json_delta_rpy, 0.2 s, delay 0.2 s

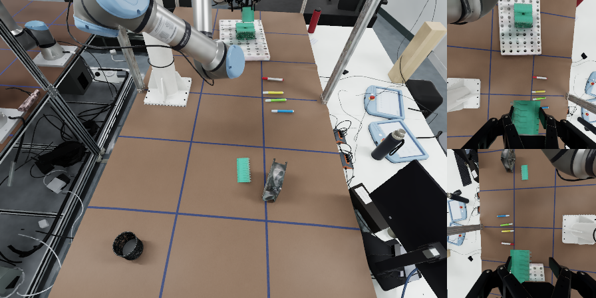R 432 7 506, 12 5 -99, -99 1 -12, 87. L 462 122 462, 10 -4 -99, 99 2 10, 60. Camera 419 -1140 1004, -3 57 -82, 100 7 1

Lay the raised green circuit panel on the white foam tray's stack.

{"right": {"grip": 1.00}, "left": {"position": {"x": 19.8, "y": 54.9, "z": -43.3}, "rotation": {"roll": -0.1, "pitch": 1.3, "yaw": 0.6}, "grip": 0.30}}
